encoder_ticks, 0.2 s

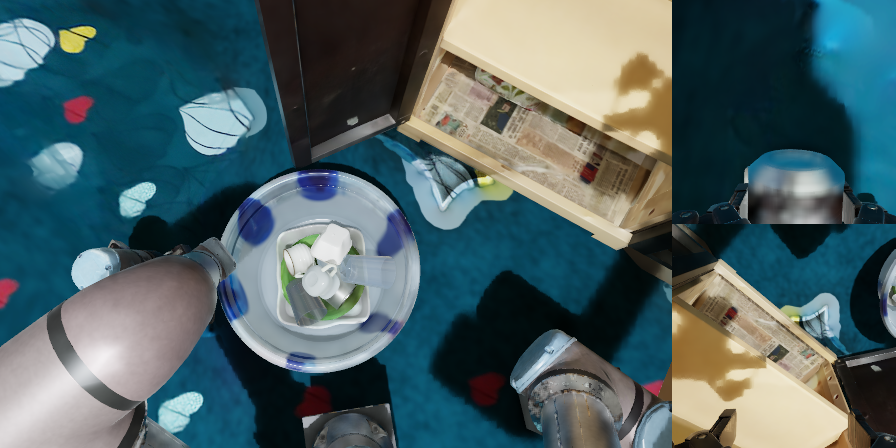R joints 45 -126 110 -93 -70 -42, 376 -274 622, 47 3 -88, -2 100 3, 88. L joints 120 -44 116 -166 -100 5, 427 568 44, 16 -11 -98, -42 89 -17, 71. Camera 209 219 1101, 24 -4 -97, -14 -99 0
2560,618,3302,986,1257,1575,88,3413,1543,3373,154,909,2102,71

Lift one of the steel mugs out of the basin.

2560,618,3302,986,1257,1575,88,3413,1547,3372,152,910,2103,32
